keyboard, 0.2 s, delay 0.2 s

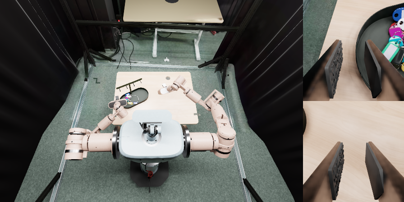R 131 1242 762, -17 88 45, 93 0 36, 24. L -281 1295 676, -14 82 56, 97 0 25, 24. Camera 1357, 2 88 47, 100 -2 0

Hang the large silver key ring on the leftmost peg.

R> d1 s1 x1 L> d20 f1 w3 k1 e3
